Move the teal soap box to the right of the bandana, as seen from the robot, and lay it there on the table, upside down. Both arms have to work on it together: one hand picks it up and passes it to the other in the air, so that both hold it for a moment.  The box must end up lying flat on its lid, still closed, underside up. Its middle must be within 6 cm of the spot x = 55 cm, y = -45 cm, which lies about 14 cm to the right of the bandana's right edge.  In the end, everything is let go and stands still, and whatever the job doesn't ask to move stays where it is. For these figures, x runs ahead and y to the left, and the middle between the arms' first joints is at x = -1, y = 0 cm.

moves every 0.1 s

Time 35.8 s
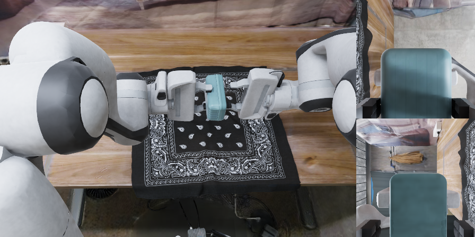C557 R534663375400500496500600499079e578570303 L524664373600498502498400499073e452570300

R487500502
R487501503
R488501504
R488502504
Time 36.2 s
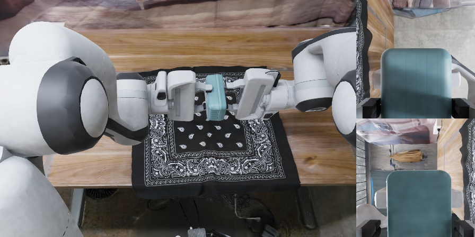C557 R532662374400501495501600498079e577570303 L524663373600498502498400499073e452570300

R490501505500503499500
R492501505500503499500
R494501506500503499500
R495501506500503499500
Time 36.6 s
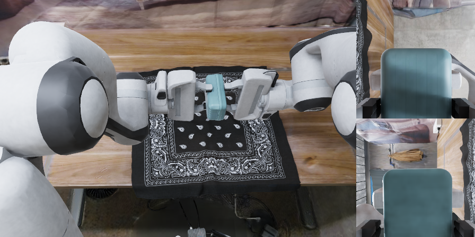C557 R531663374400501494501600498079e577569302 L524663373600498502498400499073e452570300

R495501506500503499500
R495501506500503499500
R495501505500503499500
R497500503
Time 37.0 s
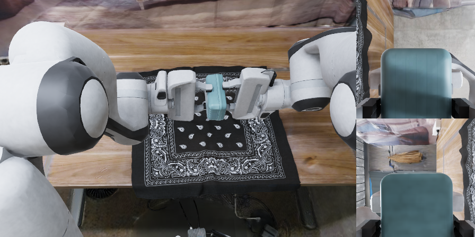C557 R529663375400502496502600498079e576569302 L524663373600498502498400499073e452570300

hold
hold
R503500500
R502500499
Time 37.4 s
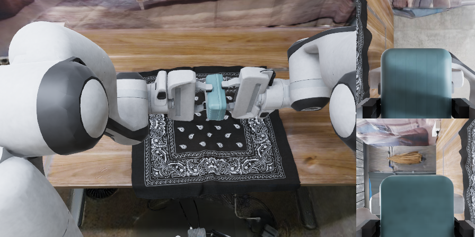C557 R529663376400502497502600498079e576569302 L524663373600498502498400499073e452570300

hold
hold
hold
hold
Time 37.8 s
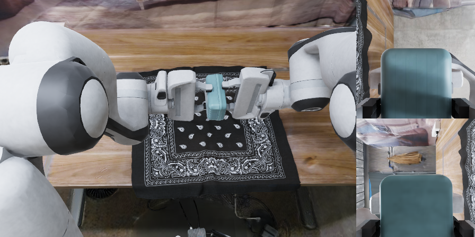C557 R529663375400502497502600498079e576569302 L524663373600498502498400499073e452570300

hold
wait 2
R501500500501500500494
R500501500501500500494
R500500500501500500489
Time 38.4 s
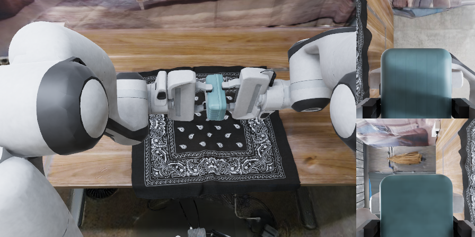C557 R529663375400502498502600498075e576569302 L524663373600498502498400499073e452570300

R500500500501500500494
R500500500501500500494
R500500500501500500494
R500500500501500500504
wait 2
L500500500500500501514
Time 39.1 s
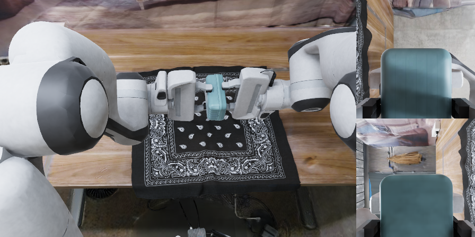C557 R529663375400502498502600498075e576569302 L524663373600498502498400499073e452570300

L500500500500500501506
L500500500500500501506
hold
hold
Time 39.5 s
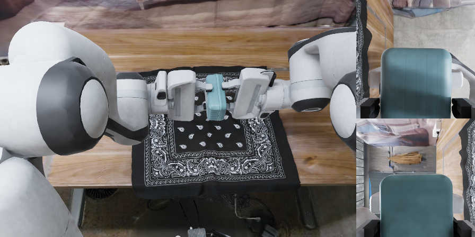C557 R529663375400502498502600499075e576569302 L524663373600499502499400499077e452570300

hold
L498501501
L495501501
R505500500 L487501500
R510500501 L479501500
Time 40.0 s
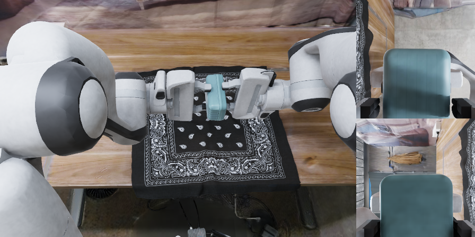C557 R530663375400502498502600499075e576569302 L523663373600500502500400499077e452570300

R528500501499500499500 L470500500
R544501501499499497500 L464499500
R563502502499498488500 L462497499
R575503503499498480500 L463497499
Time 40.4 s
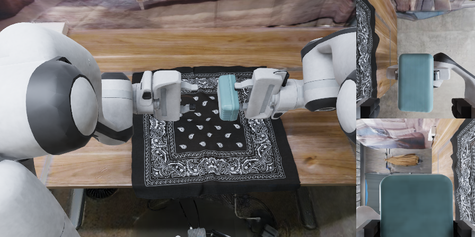C557 R542665376400509499509600499075e579568301 L513664373600501503501400499077e449569298

R578503508499498472500 L469497499
R576502511499498467500 L475497498499501497500
R572503513498498465500 L484497498499501497500
R570505514498498464500 L490497498
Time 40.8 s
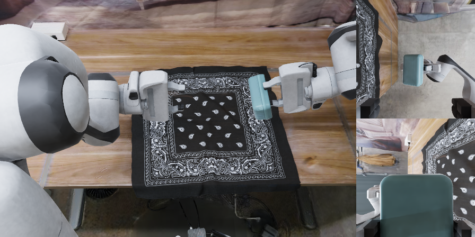C557 R565667379408540500540592500075e584565296 L505664373600501503501400500077e446569298

R570509515498498464500 L495497499
R571513515498498463500 L498497499
R571517517497498463500 L498497499
R571520518497498463500 L498497499
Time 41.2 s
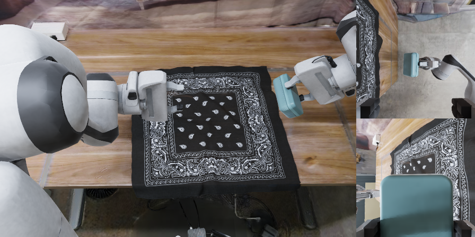C557 R587670383429570500570571501075e585564294 L505664373600501503501400500077e446569298

R570523520497498463500 L498497499
R570528521497498463500 L498498499
R570535522497499462500
R569542523496499462500
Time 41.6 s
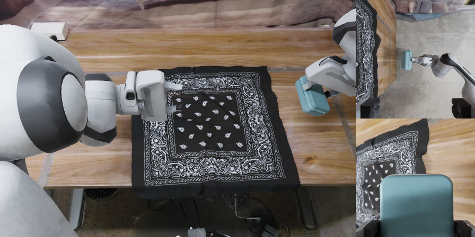C557 R605675387454589502589546502075e585564295 L504663372600499502499400500077e446569298

R565550523496499462500 L502501501
R561555524496499462500 L502501501
R551560522496499469500 L502501501
R543564519495498475500 L502501501
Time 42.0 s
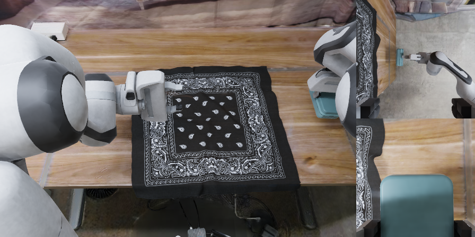C557 R623690392490599503599510501075e580572306 L504663372600499502499400500077e446569298

R531559515495498484500 L502501501
R523553513496498490500
R515539512497499495500
R510527511 L500501502
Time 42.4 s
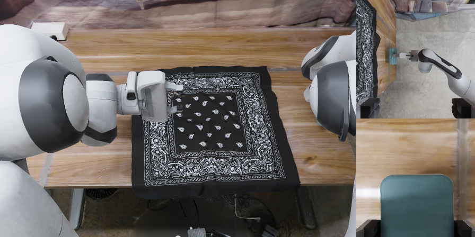C557 R629703393500600500600500502075e578580315 L504663372600499502499400500077e446569298

R508516510 L499501502
R506510509 L500500502
R504508509
R503509508
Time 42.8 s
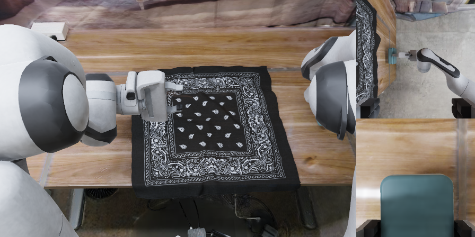C557 R630704395501600500600499502075e578582316 L504663372600499502499400500077e446569298

R503509506
R503508504
R502506502
R501503501
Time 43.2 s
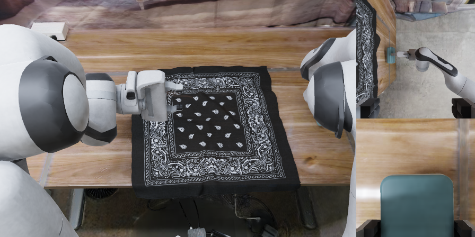C557 R631707396501600499600499502075e579584318 L504663372600499502499400500077e446569298

hold
R499497500
R499497499
R499497498
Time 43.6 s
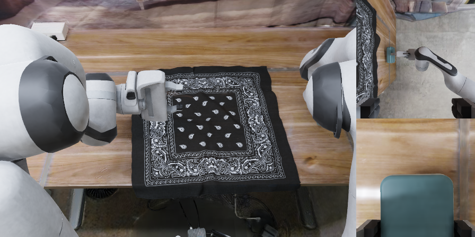C557 R631707396501600500600499502075e579585318 L504663372600499502499400500077e446569298

R499497498
R499497498
R499497498
R499497498
R499497498
R499497498
R499497498
R500498498
R500499498
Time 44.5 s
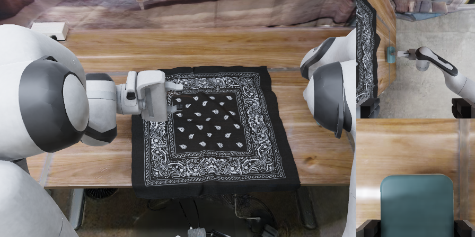C557 R630706396501600500600499502075e579584318 L504663372600499502499400500077e446569298

R500500497
R500501497
R500501498
hold
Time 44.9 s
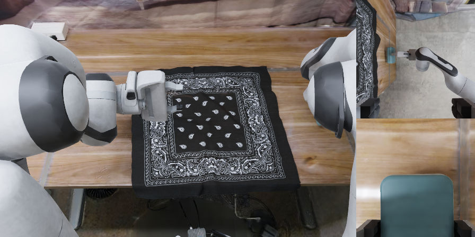C557 R630707396500600499600500501075e579584318 L504663373600499502499400500077e446569298

hold
R500503500
R500506500
R500508500
R500511501
R500513502
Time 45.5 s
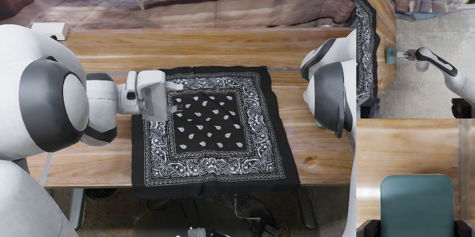C557 R630707395500600499600500501075e579584318 L504663373600499502499400500077e446569298

R500515503
R501517504
R502519505
R503520505
